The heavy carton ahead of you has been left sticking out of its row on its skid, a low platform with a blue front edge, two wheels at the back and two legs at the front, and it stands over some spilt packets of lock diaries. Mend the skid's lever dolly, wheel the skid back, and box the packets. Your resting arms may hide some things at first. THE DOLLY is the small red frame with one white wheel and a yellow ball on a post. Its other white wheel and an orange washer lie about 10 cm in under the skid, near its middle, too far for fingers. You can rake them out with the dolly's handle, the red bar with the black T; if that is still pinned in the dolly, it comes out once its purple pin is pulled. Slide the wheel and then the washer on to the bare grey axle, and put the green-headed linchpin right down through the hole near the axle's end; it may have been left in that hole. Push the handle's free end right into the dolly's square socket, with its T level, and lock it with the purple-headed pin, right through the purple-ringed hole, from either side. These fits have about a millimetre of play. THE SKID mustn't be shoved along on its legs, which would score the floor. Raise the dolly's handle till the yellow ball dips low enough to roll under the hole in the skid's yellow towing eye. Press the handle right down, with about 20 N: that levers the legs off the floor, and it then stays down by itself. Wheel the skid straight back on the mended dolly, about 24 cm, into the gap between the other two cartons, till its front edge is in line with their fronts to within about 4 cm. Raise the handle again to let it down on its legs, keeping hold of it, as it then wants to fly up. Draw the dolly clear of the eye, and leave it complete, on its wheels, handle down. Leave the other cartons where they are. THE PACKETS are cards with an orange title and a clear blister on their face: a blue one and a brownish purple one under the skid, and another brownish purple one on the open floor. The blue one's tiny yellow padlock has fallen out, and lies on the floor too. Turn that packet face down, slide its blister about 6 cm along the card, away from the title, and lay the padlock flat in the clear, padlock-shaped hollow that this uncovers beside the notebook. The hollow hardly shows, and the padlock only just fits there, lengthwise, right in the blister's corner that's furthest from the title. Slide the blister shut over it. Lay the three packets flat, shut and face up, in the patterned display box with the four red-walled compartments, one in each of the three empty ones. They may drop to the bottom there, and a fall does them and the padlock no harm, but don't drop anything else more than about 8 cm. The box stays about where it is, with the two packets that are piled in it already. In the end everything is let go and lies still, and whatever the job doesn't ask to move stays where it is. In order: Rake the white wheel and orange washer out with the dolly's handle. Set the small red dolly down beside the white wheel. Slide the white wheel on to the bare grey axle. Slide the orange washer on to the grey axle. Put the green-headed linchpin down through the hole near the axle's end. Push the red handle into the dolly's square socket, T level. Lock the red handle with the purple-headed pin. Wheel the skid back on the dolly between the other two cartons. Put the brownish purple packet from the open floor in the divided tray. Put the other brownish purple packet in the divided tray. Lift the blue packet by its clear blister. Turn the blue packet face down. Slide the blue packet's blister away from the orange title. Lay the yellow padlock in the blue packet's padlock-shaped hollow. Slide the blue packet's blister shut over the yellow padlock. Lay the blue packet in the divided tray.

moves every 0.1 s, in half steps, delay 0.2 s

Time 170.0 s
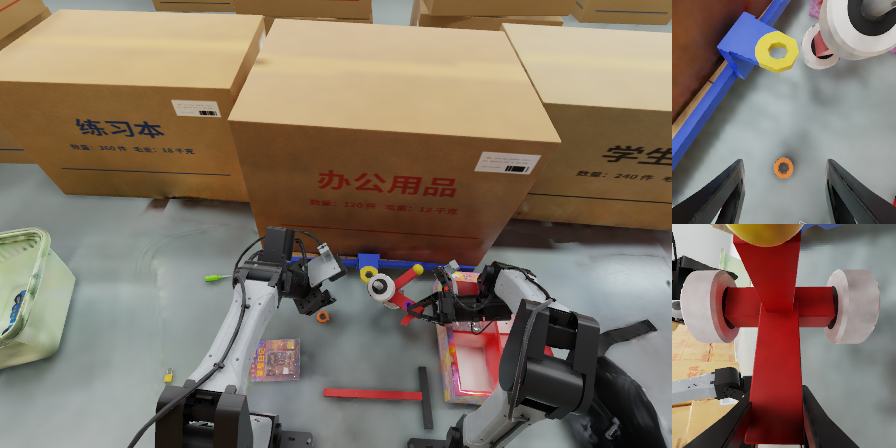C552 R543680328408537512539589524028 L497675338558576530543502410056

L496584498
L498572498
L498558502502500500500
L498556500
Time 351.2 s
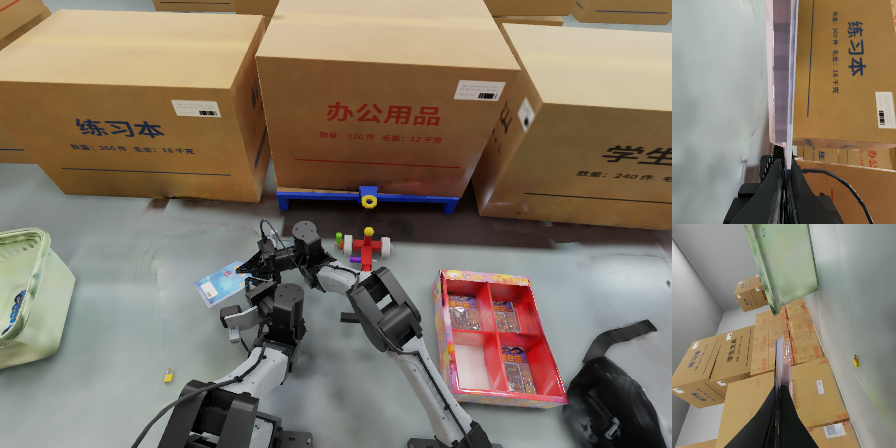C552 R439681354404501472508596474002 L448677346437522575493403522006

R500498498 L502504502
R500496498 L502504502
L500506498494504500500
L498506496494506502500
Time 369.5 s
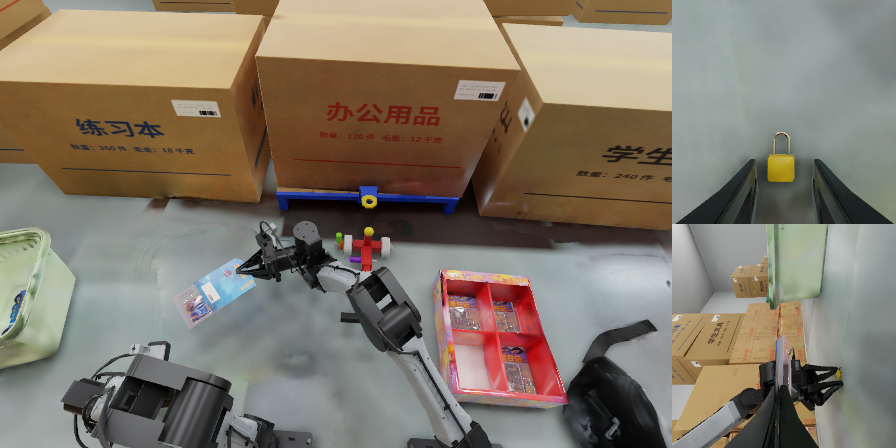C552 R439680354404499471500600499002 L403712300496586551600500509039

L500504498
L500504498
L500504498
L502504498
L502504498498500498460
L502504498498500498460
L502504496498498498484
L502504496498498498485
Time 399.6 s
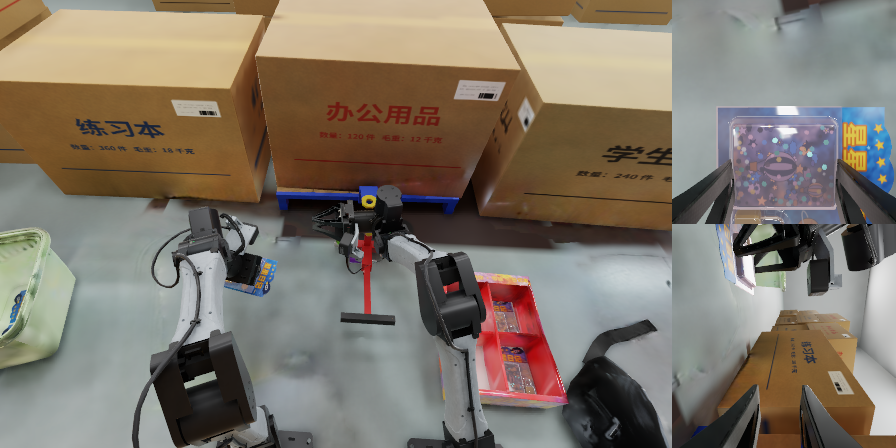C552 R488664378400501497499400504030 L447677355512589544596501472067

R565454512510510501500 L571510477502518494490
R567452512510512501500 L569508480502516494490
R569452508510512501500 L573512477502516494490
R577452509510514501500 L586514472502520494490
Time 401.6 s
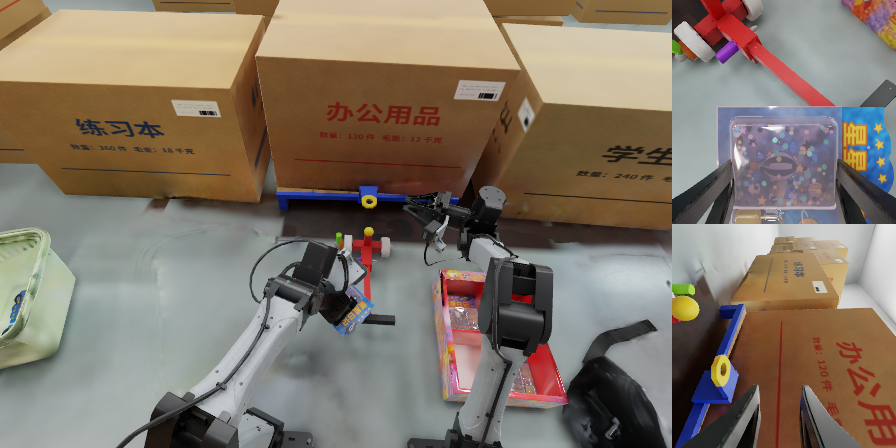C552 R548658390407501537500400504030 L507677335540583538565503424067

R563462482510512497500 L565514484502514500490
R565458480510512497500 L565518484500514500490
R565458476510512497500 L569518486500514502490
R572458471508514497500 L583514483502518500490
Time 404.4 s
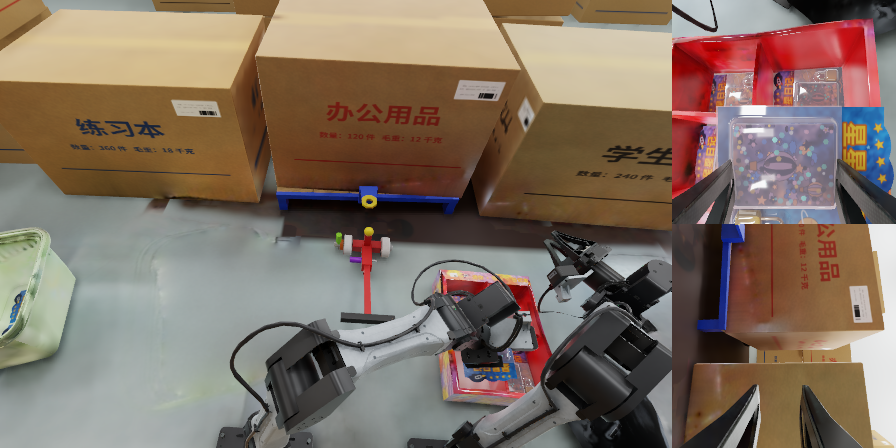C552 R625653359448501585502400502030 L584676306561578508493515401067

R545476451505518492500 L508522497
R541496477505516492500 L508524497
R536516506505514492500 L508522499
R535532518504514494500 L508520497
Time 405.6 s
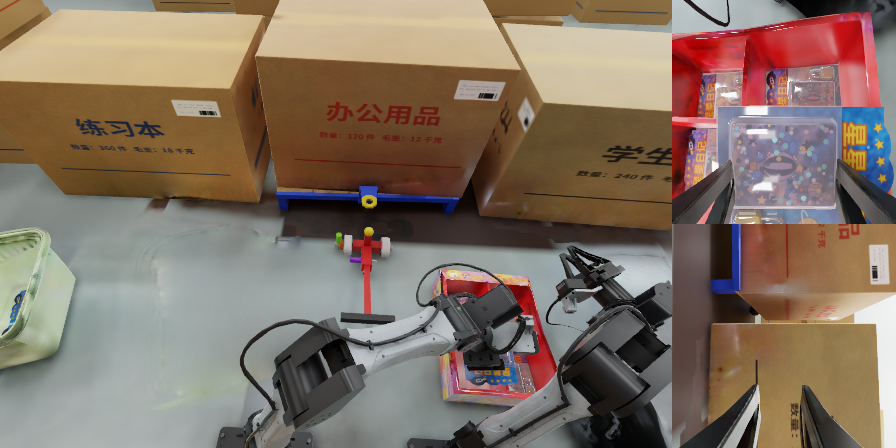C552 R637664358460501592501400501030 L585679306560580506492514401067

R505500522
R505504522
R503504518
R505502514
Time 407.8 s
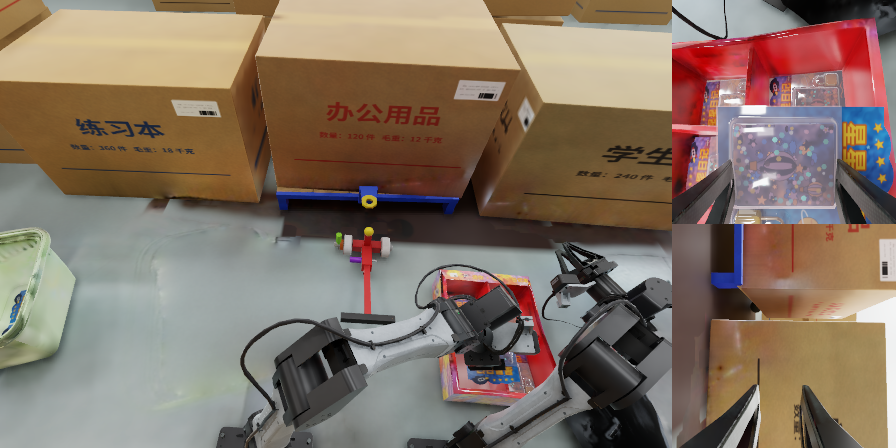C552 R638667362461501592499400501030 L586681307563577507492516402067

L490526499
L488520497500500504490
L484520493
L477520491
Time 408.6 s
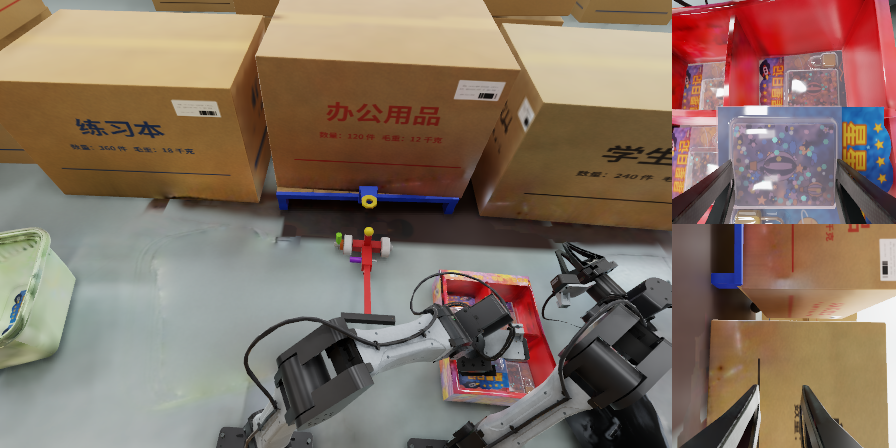C552 R638667362461501592499400501030 L584688306560579506491514401067

L488508495
L486512495500500502490
L482518493
L480524493499498508490
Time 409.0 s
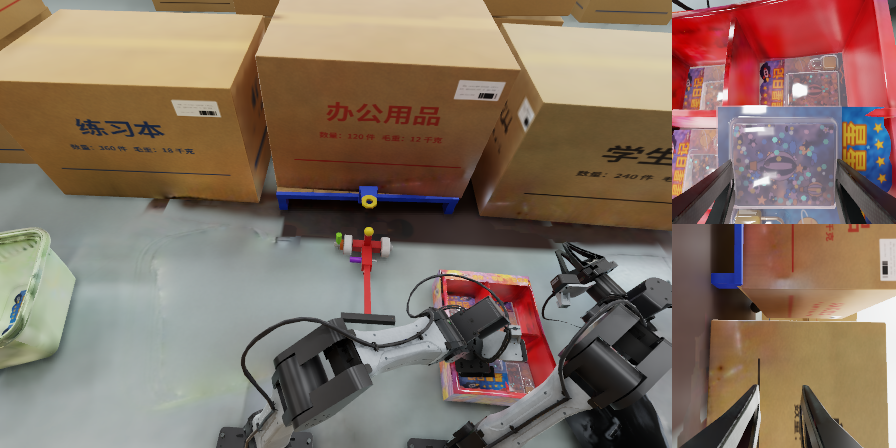C552 R638667362461501592499400501030 L584688306563577507491515402067

L478524493499498508490
L478524493499498510490
L478524493499498510490
L478524493499498510490
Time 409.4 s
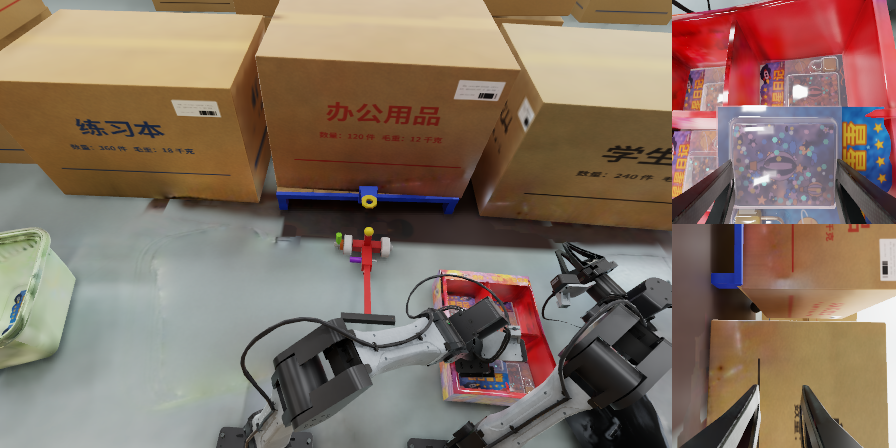C552 R638667362461501592499400501030 L584688306564577507492516402067

L478524493499498510490
L478524493499498510490
L478524493499498510490
L480522493499500510490
L482522493499500510490
L482522493499502510490
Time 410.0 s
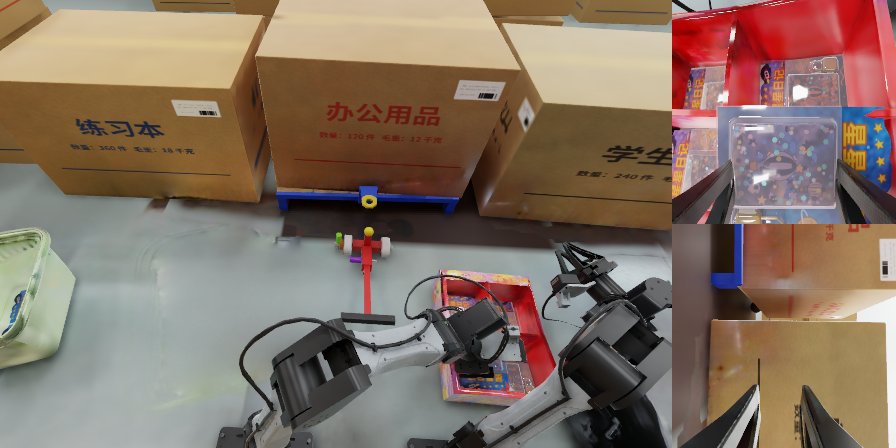C552 R638667362461501592499400501030 L584689306564576507493515401067

L484520493499502510490
L486520495499502510490
L486518495499502510490
L486518495499502510490
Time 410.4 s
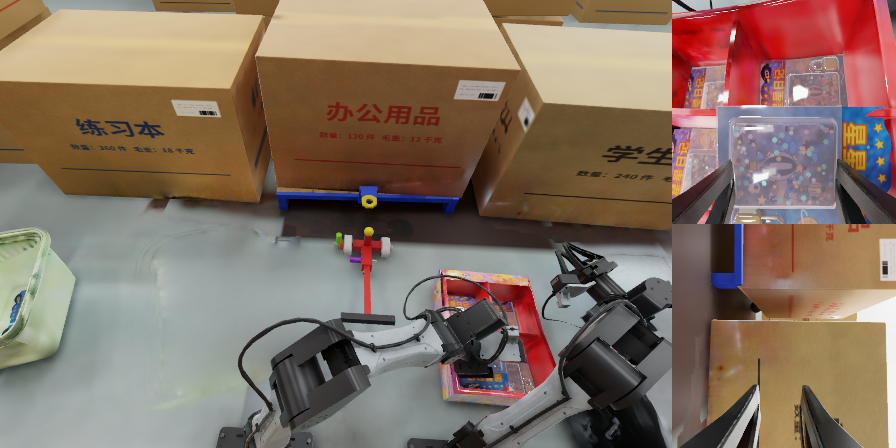C552 R638667362461501592499400501030 L584689306564576507493516401067

L486518495499502508490
L488518495499502508490
L488518495499502508490
L488516495499502508490
L490516495499502508490
L490516495499502508490
L490516495498502506490
L490514495498502506490
L490514495498502506490
L492514495498502506490
L502504496
L526478506499498486490
L539460516503496478490
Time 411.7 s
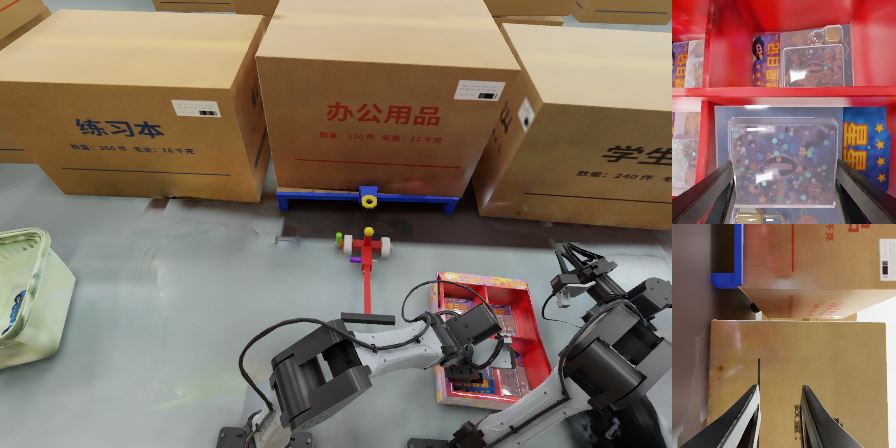C552 R638667362461501592499400501030 L577696303553585505489513401067

L541458515502496476490
L500500500500500500490
hold
hold
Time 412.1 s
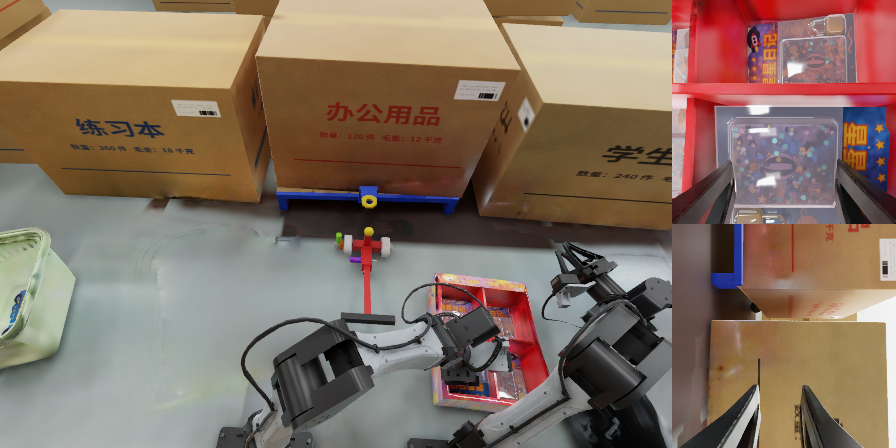C552 R638667362461501592499400501030 L577696303552585505489513401067

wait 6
L502498502500500500514
L502498502500500500509
L502498502500500500508
L504496504
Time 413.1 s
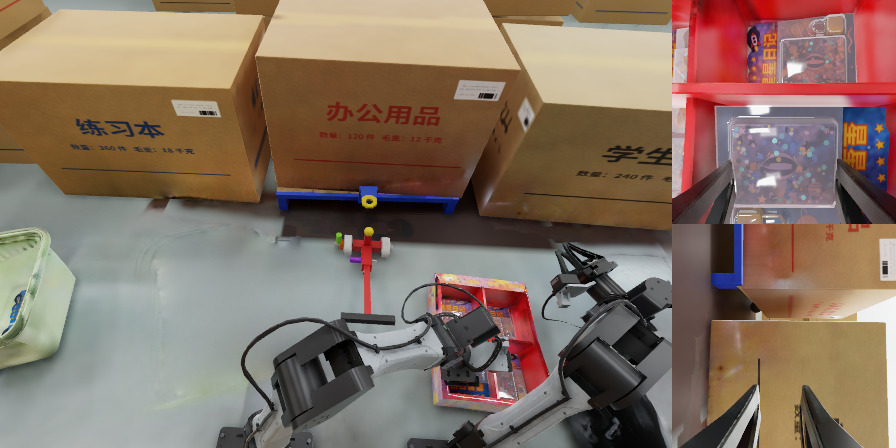C552 R638667362461501592499400501030 L576697303552585505489512401072

L504496504
L506496504
L506496504
L504496504
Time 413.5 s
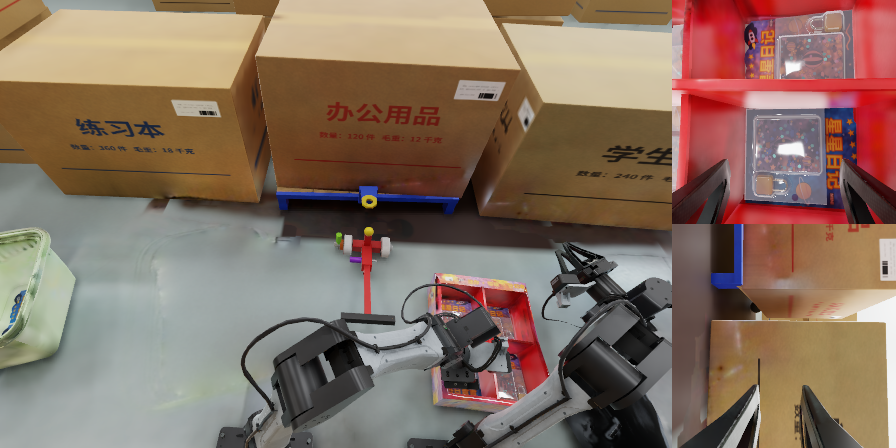C552 R638667362461501592499400501030 L576697302551586504488512401076

L504496504
L500494502
L496492500500500502500
L496482500
L496474500
L498464500
L498456500502498498500
L498444500502498498500
L500432502
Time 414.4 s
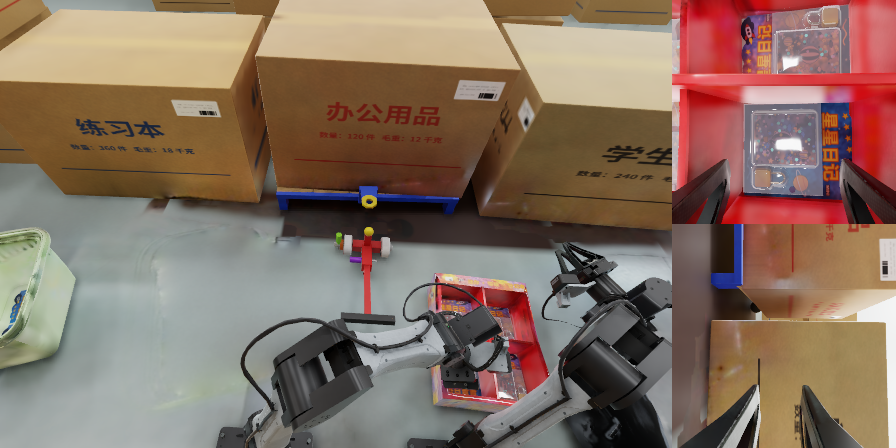C552 R638667362461501592499400501030 L575696302548588503488510401076

L502420502504498494500
L500416502504500494500
L506408504505498490500
L512400507507498484500
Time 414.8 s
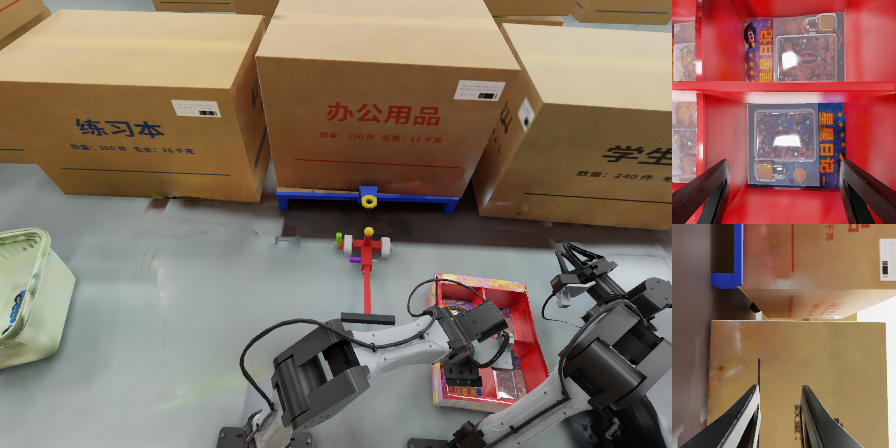C552 R638667362461501592499400501030 L575690302546589502488509401076

L510416505507498484500
L504434504505498486500
L500452502505498490500
L502458502503500490500
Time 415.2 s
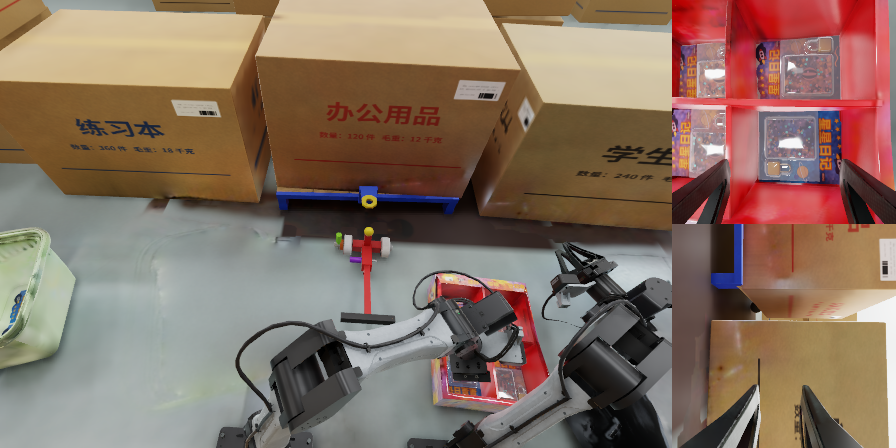C552 R638667362461501592499400501030 L576683303549587503488510401076

L504458502505500490500
L504456504505498490500
L506458504505498490500
L504468504503498492500
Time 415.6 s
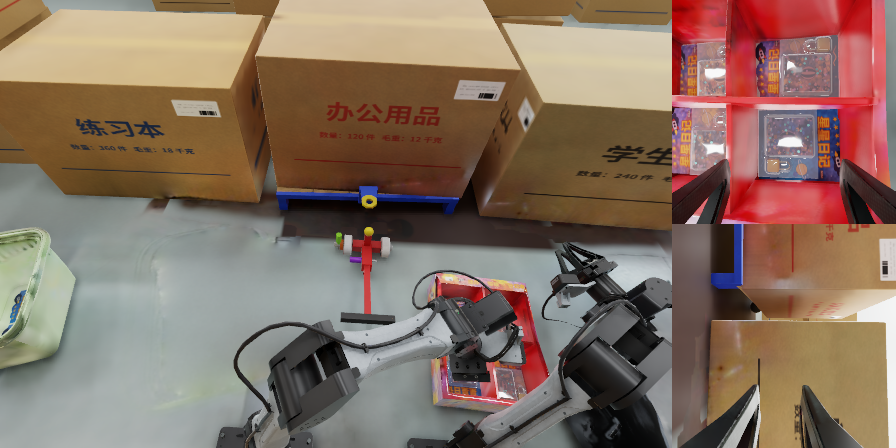C552 R638667362461501592499400501030 L576682302549587503488510401076

L502484502
hold
L502508502
L502508502
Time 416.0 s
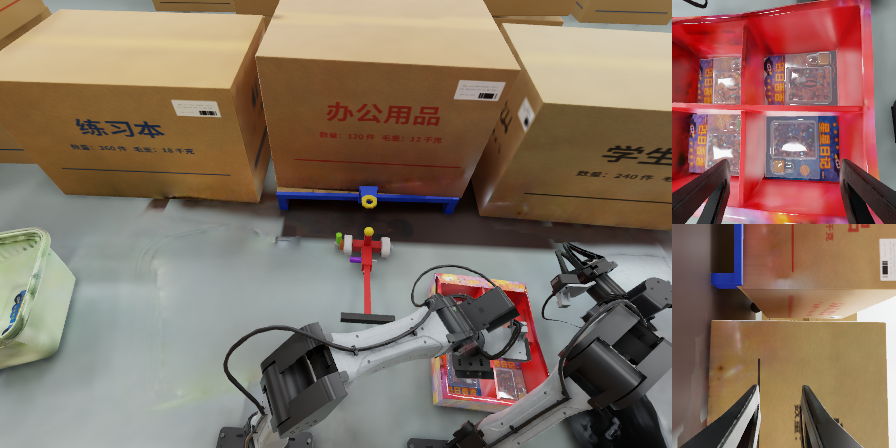C552 R638667362461501592499400501030 L576677303553585505488513401076

L502508500
L502506500
L502506500
L502506500
L502506500
L502506500
L502506500
L512510505494502496460
L523512509490502493460
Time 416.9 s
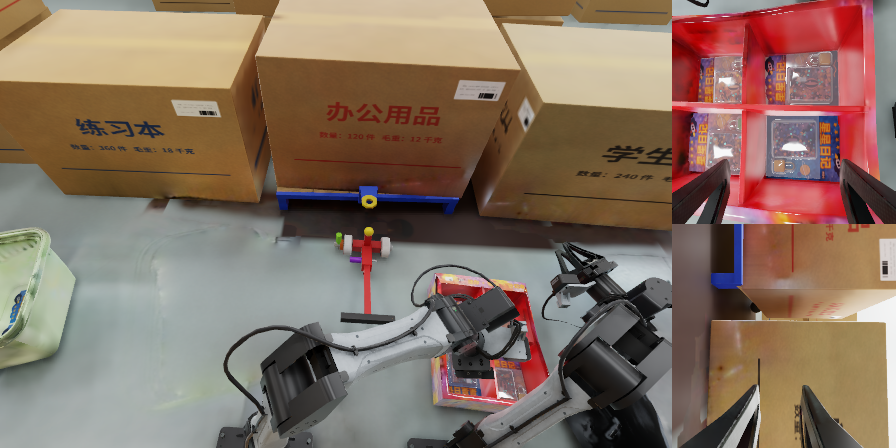C552 R638667362461501592499400501030 L576677303552585505489513401076

L531522518483500491460
L534530524481498491463
L532534534481496491473
L530534536481496491495
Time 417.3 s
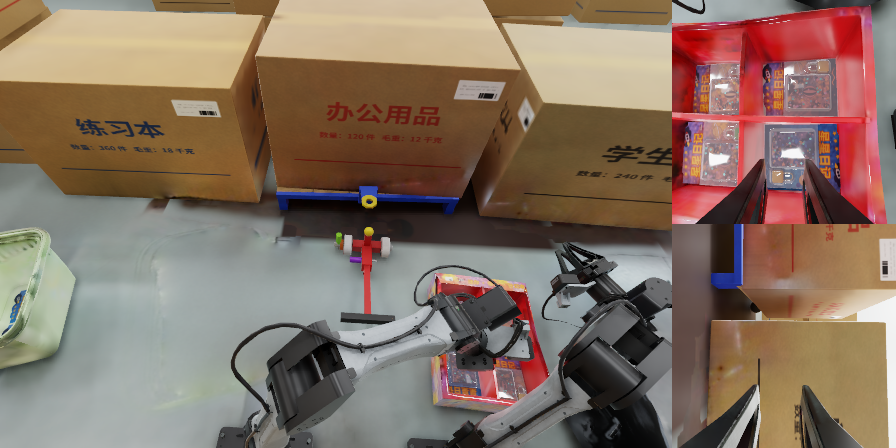C552 R638667362461501592499400501030 L580680304555584501489508401004

L528534530485498491500
L526534524490500493500
L517536517494500494500
L513536511
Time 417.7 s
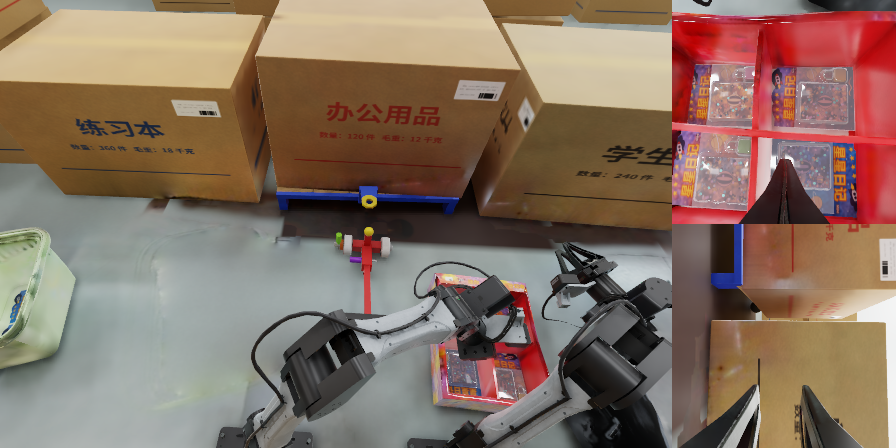C552 R638667362461501592499400501030 L584685309557582498492503400000

L506540508
L500548504496500500500
L490552499494500506500
L486546497493500508500
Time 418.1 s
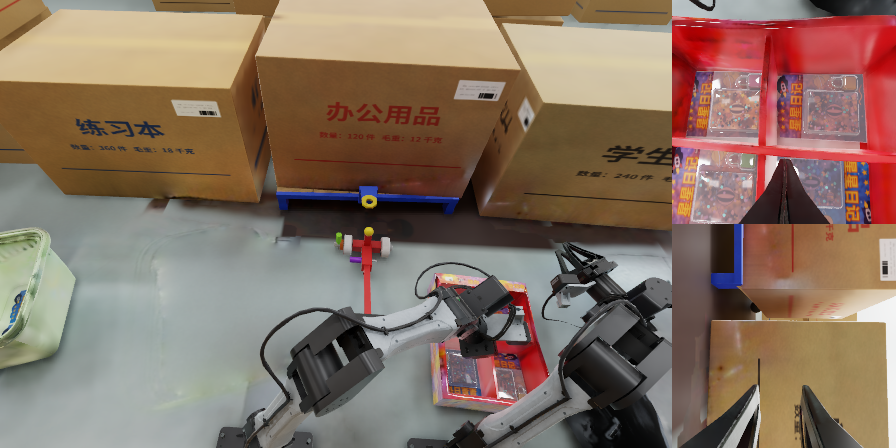C552 R638667362461501592499400501030 L587688311559580498492504400000

L488536495493502508500
L492532495493502508500
L498530496493502508500
L506526500492502506500
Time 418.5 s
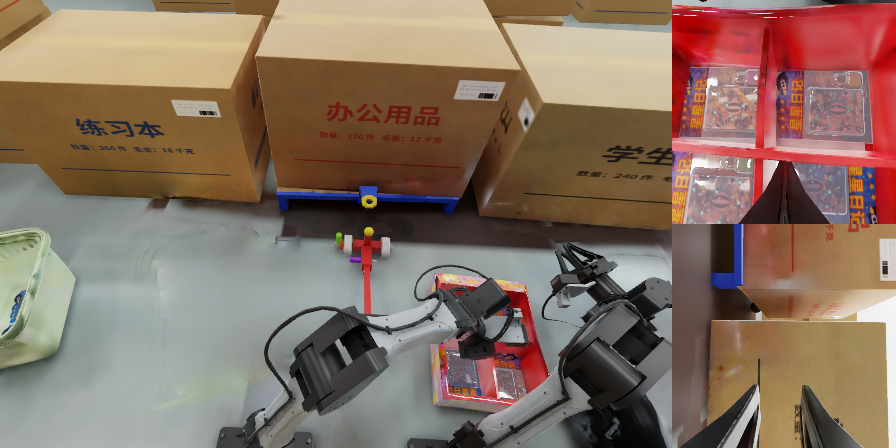C552 R638667362461501592499400501030 L587691311559581498492503400000

L512516503494502504500
L514512505494500504500
L518510507
L521510509
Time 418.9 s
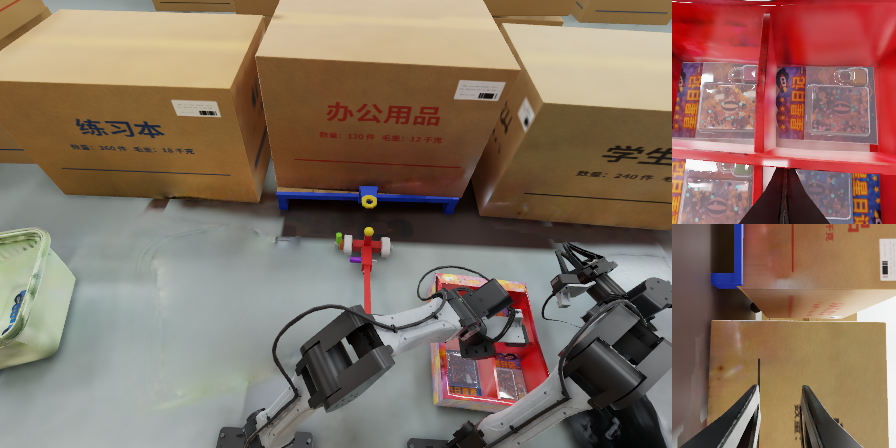C552 R638667362461501592499400501030 L588693311556583496492501400000

L523508509
L525508510498502498500
L519506509
L512506505
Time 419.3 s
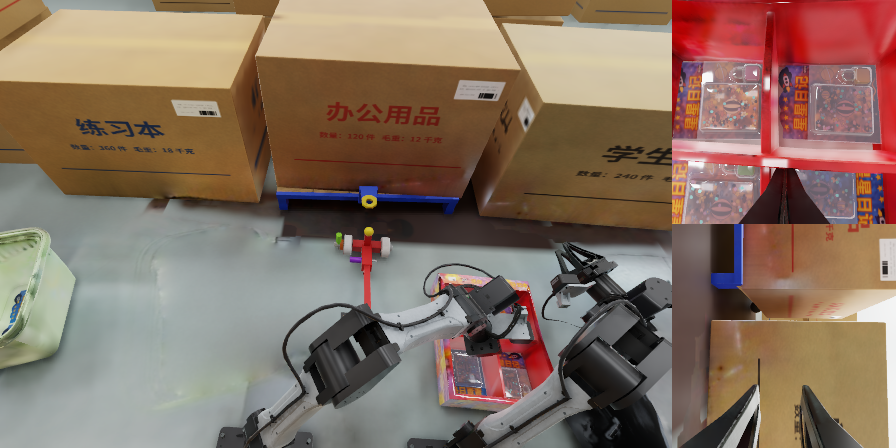C552 R638667362461501592499400501030 L592693313556583496493500400000

L506506502
L506508502
L500504500
L494500496496502502500
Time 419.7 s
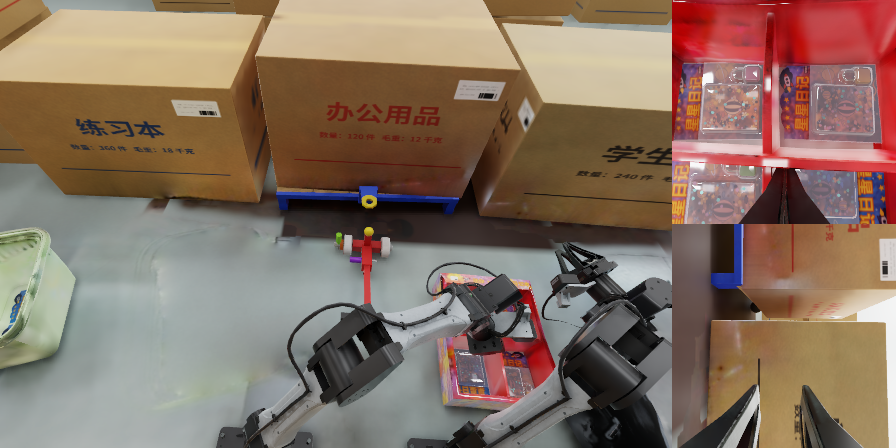C552 R638667362461501592499400501030 L593693313556583496493500400000

L488486497
L484472495
L480456493
L475442492
L465426486500502496540
L455412481502502494540
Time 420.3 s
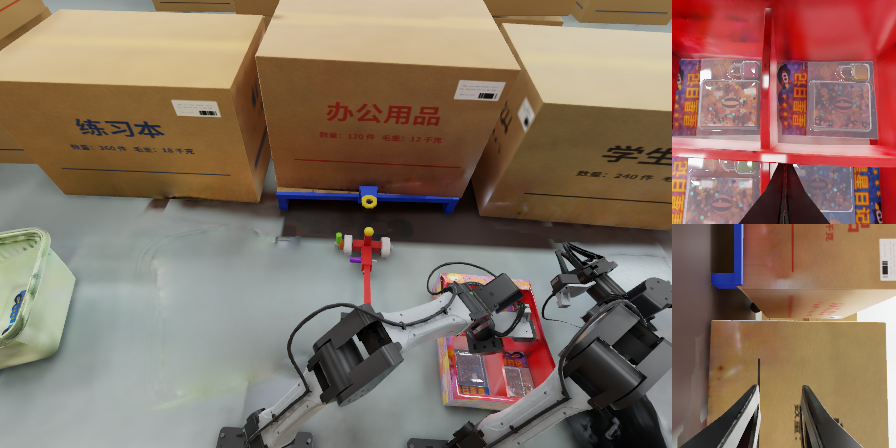C552 R638667362461501592499400501030 L591692313554584495493499400000

L444410476502502494535
L436422474502502496511
L430442472500502500506
L428452473
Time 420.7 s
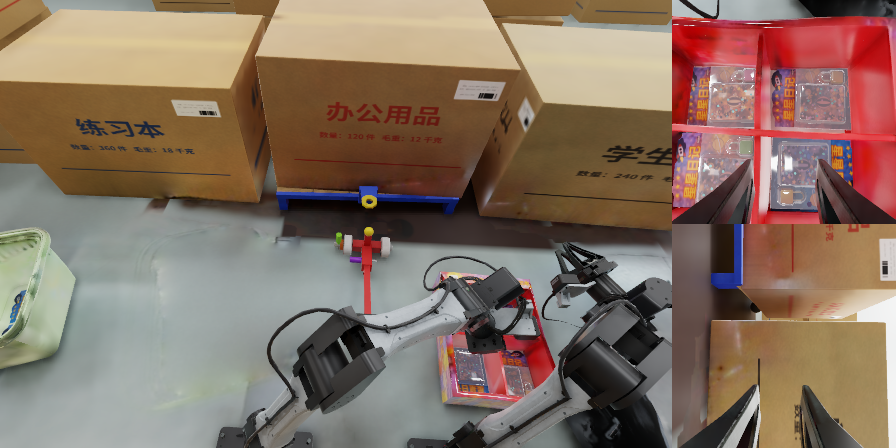C552 R638667362461501592499400501030 L586679310558582496492501400049

L445470481
L461482490
L472496496
L474504496
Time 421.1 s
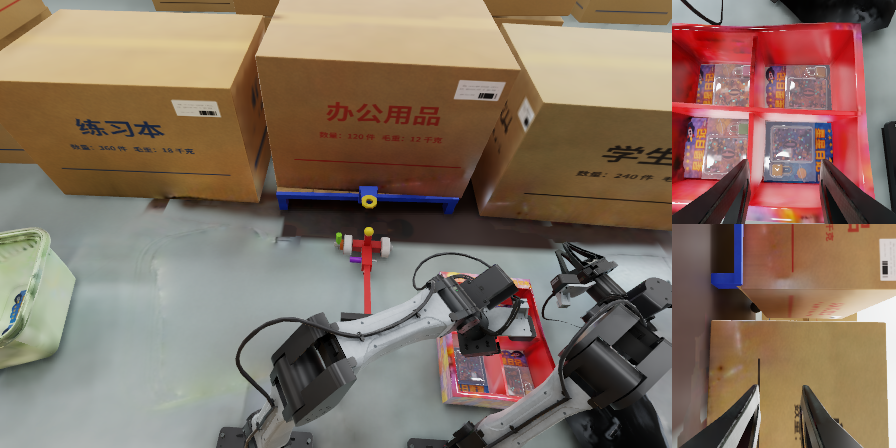C552 R638667362461501592499400501030 L581673307558581497492501400049

L476504498
L482500497
L490492497
L498490496
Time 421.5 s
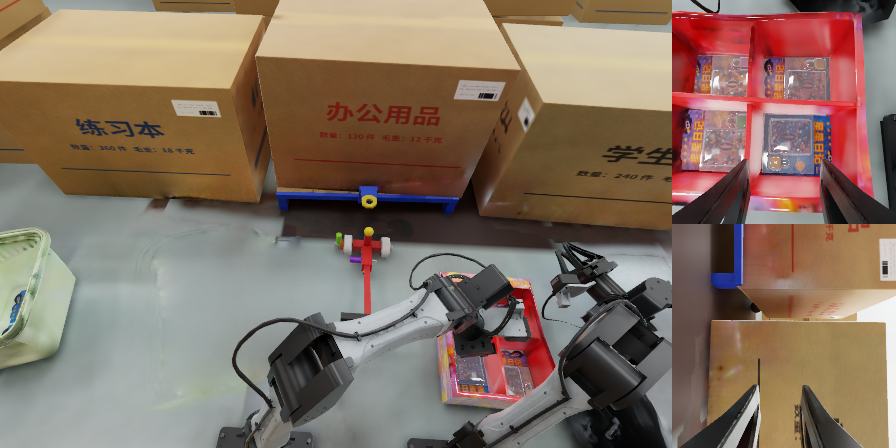C552 R638667362461501592499400501030 L578674307556583496493500400049

L500494496
hold
hold
hold
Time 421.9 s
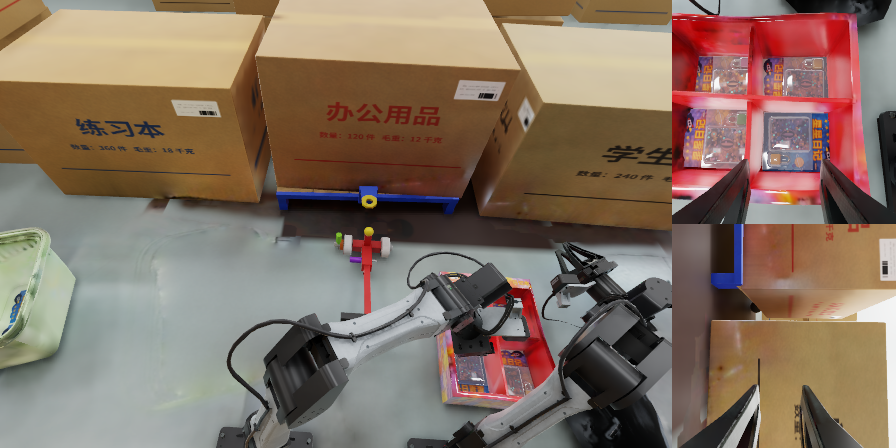C552 R638667362461501592499400501030 L577672307557582496492500400049

hold
hold
hold
hold
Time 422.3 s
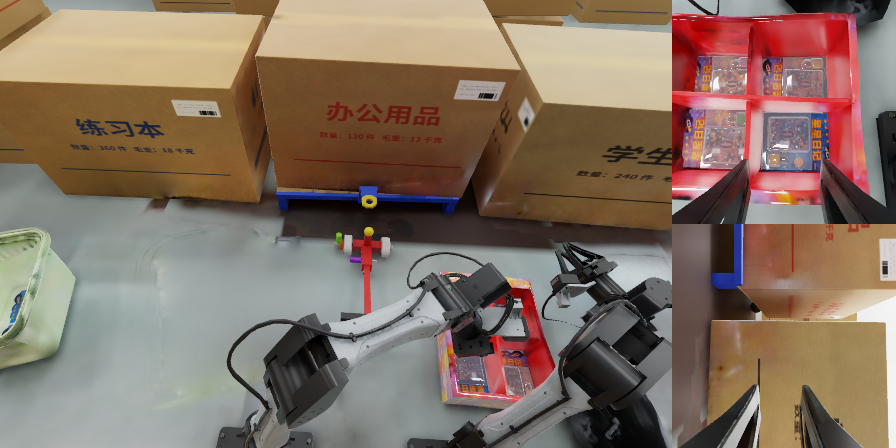C552 R638667362461501592499400501030 L577672307557582495491500400049

hold
hold
hold
hold
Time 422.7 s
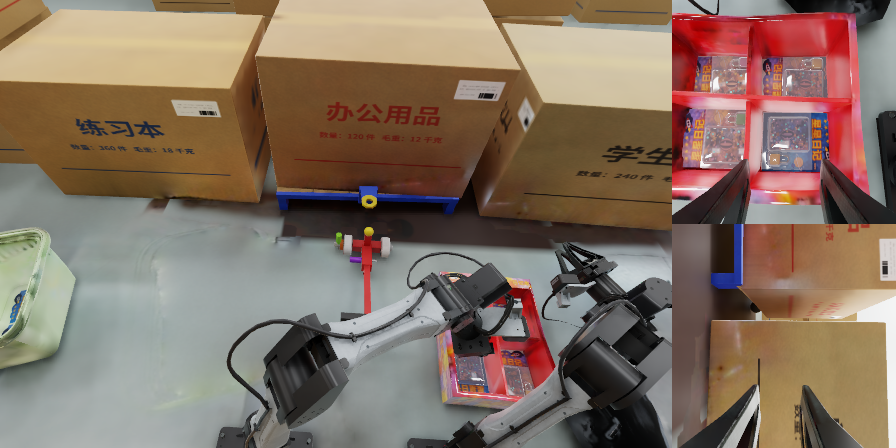C552 R638667362461501592499400501030 L577672307557582495491500400049

hold
hold
hold
hold
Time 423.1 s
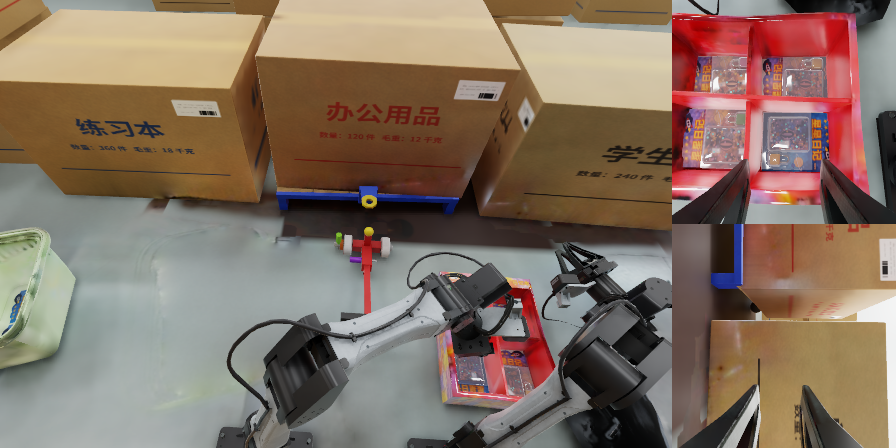C552 R638667362461501592499400501030 L577672307557582495491500400049

done
